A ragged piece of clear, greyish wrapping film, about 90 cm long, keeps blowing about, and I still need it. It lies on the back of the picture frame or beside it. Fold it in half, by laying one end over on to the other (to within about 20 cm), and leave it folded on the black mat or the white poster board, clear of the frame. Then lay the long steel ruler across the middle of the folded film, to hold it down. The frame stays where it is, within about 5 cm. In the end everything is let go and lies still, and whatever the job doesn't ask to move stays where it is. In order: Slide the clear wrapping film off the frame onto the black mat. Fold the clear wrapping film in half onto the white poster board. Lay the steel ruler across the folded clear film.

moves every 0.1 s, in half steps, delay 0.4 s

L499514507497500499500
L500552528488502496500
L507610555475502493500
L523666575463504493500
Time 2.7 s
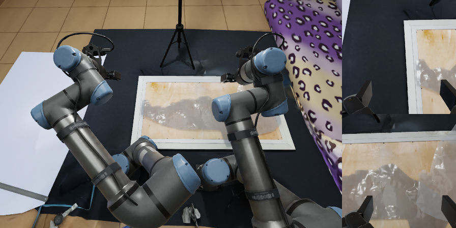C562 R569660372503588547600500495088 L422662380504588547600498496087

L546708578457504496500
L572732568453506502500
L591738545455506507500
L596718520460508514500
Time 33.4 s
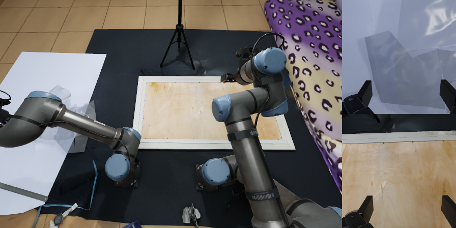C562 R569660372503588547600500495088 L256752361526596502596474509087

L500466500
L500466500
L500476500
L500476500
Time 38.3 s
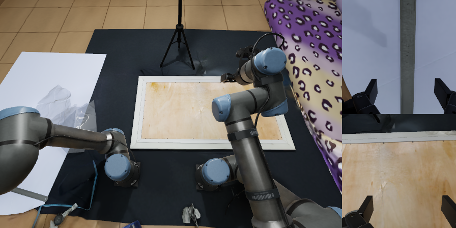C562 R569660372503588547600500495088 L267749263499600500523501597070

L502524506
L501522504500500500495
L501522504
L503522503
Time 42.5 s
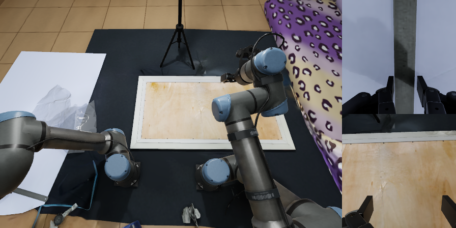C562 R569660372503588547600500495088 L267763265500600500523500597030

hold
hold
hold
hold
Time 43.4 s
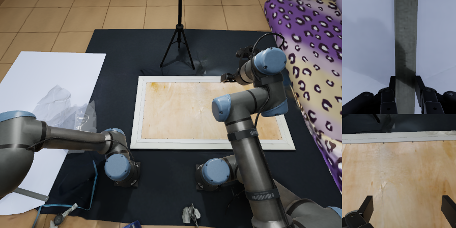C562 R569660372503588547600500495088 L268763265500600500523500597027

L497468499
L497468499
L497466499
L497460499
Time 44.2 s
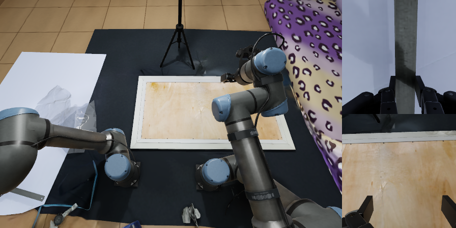C562 R569660372503588547600500495088 L268753265501600500523500597027

L497490499
L497494499
L499494498
L499494498
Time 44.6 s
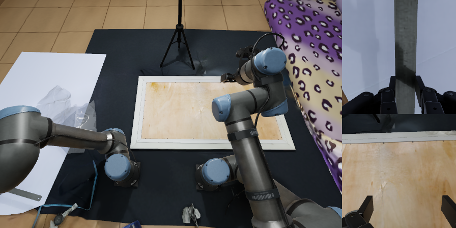C562 R569660372503588547600500495088 L268748265501600500523500597027

L500496500
hold
hold
hold
L499494520500502500490
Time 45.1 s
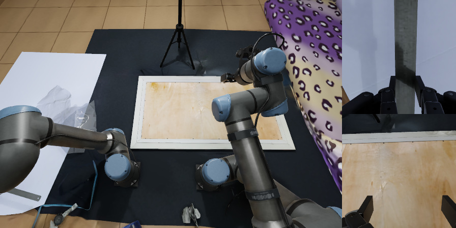C562 R569660372503588547600500495088 L268747265500600500523500597027

L501478573500512500490
L506456649500524500490
L521436720500536500490
L547424768500544500490
L581416793500550500490
L561446689500532500490
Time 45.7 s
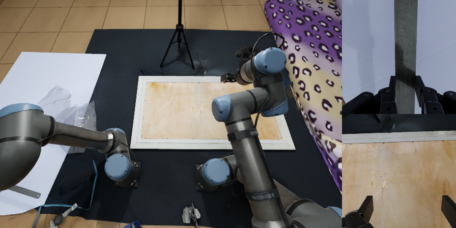C562 R569660372503588547600500495088 L268745273500600500527500596027

L581446685500532500490
L608440698499536498490
L597446672500534500490
L600452643500530500490
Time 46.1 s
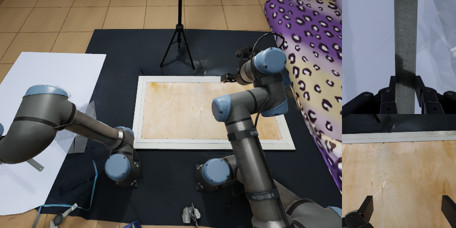C562 R569660372503588547600500495088 L275732314500600500550500587027

L607454632500530500490
L629448651499534498490
L584470587500520500490
L536486537500508500490
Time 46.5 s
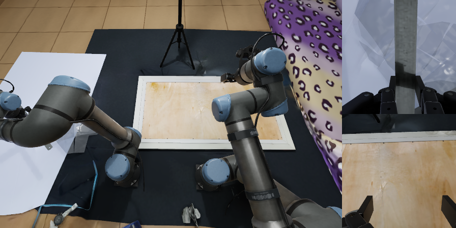C562 R569660372503588547600500495088 L293721351500600500568500573027

L510498509
hold
hold
hold
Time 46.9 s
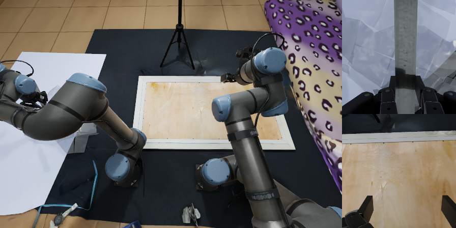C562 R569660372503588547600500495088 L311714371500600500580500561027

hold
hold
hold
hold
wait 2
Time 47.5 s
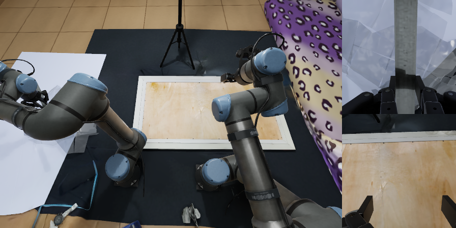C562 R569660372503588547600500495088 L312713372500600500580500560027

L498512501
L498524501
L498532501
L498532501
L498532501
L498532501
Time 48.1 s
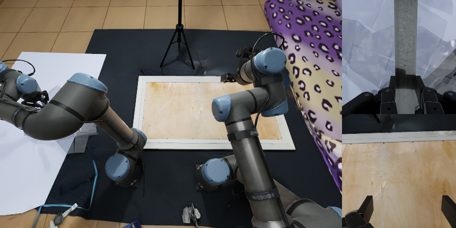C562 R569660372503588547600500495088 L312715372500600500580500560027

L501528502
L501528502
L498530501
L498532501
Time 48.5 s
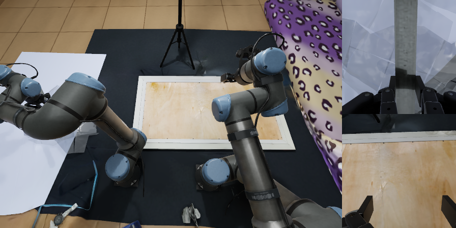C562 R569660372503588547600500495088 L311721372500600500580500560027

L498532501
L498532501
L498532501
L498528501
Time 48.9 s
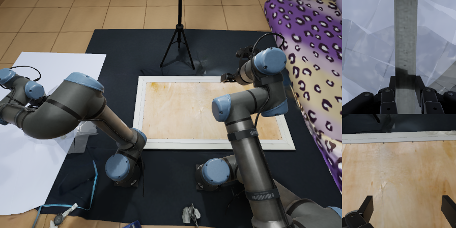C562 R569660372503588547600500495088 L311726373500600500580500560027

L500528500
L498530501
L498534501
L498534501
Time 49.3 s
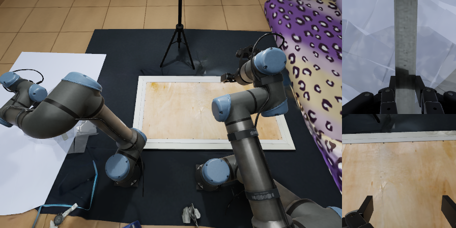C562 R569660372503588547600500495088 L311732373500600500580500560027

L501532502
L499532503
L498528501
L498528501
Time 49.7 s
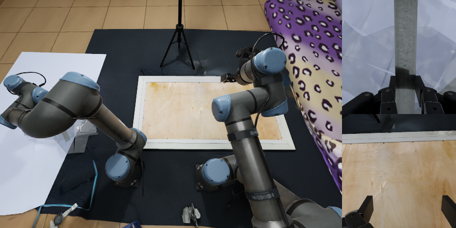C562 R569660372503588547600500495088 L311738373500600500580500560027

L500530500
L498532501
L498534501
L498532501
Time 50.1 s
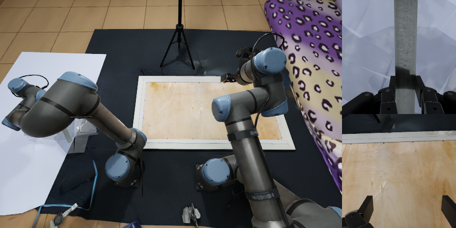C562 R569660372503588547600500495088 L311743373500600500580500560027

L500530500
L500526500
L500518500
L500510500500500500533
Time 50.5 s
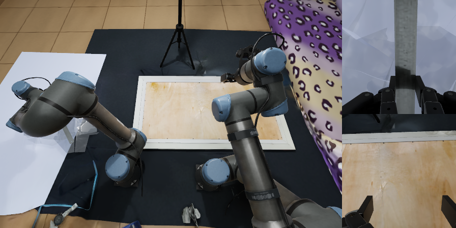C562 R569660372503588547600500495088 L310749373500600500580500560027

L500504500500500500533
L500502500500500500533
L500500500500500500523
L500500500500500500512
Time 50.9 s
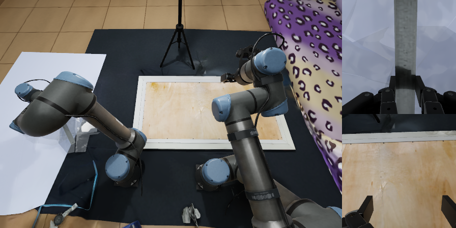C562 R569660372503588547600500495088 L310753373500600500580500560027

hold
hold
hold
hold
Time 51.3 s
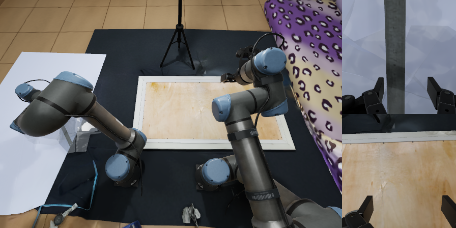C562 R569660372503588547600500495088 L310754373500600500580500560059

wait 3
L500488500
L500476500
L500464500
L498462501
L498462501
L498462501
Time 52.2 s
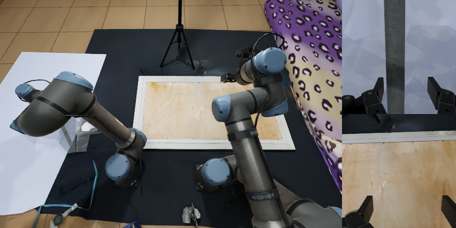C562 R569660372503588547600500495088 L310753373500600500580500560060

L498466501
L498478501
L498490501
L498494501
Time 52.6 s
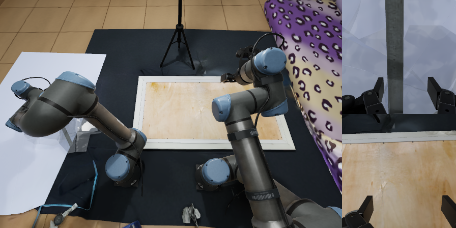C562 R569660372503588547600500495088 L310747373500600500580500560060

L498494501
L498496501
hold
L494486502
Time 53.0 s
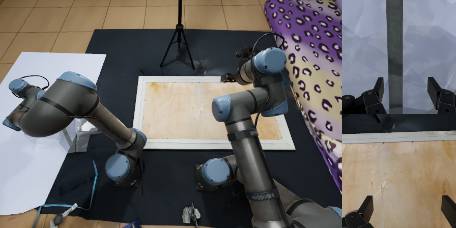C562 R569660372503588547600500495088 L310744373500600500580500560060

L483454507
L470406510503500503500
L461358511506500504500
L464316506506500504500
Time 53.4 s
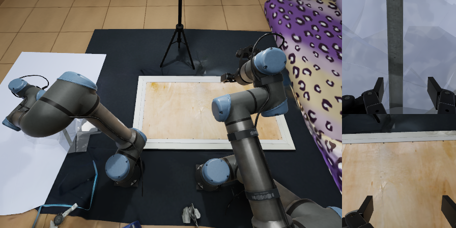C562 R569660372503588547600500495088 L310744373500600500580500560060

L472286500506500504500
L489266494507500506500
L509260486507500506500
L530268477507500506500
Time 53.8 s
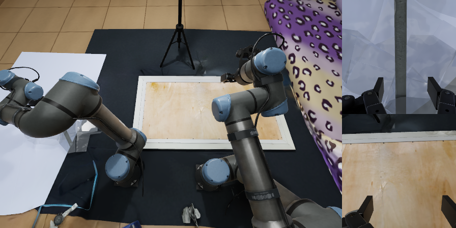C562 R569660372503588547600500495088 L305725375499600502580500560060

L545288471506500504500
L551322471506500504500
L549366476
L532418483
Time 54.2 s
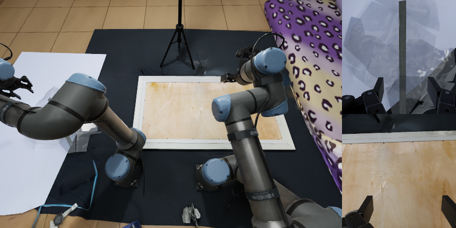C562 R569660372503588547600500495088 L304682374495600506580500560060

L514466492
L501492497
hold
hold
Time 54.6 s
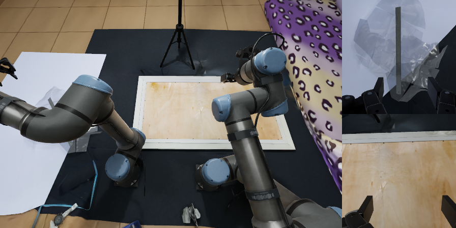C562 R569660372503588547600500495088 L313651369493599509580500560060

hold
hold
hold
hold
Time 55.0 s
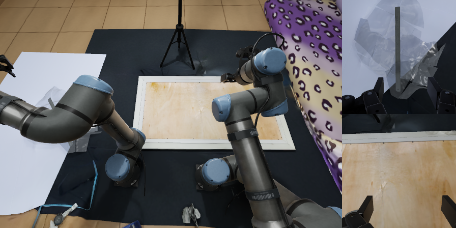C562 R569660372503588547600500495088 L314648369493599509580500560060

hold
hold
hold
hold
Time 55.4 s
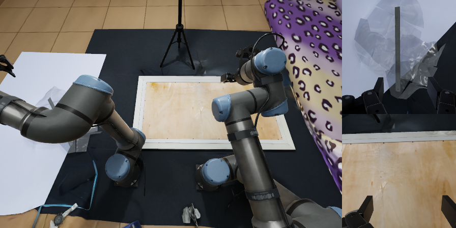C562 R569660372503588547600500495088 L314648369493599509580500560060

hold
hold
hold
hold
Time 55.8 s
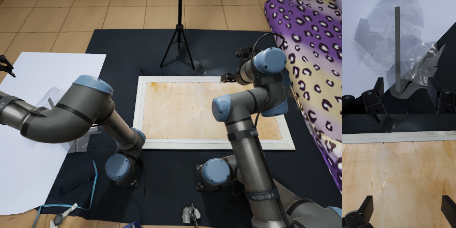C562 R569660372503588547600500495088 L314648369493599509580500560060

done
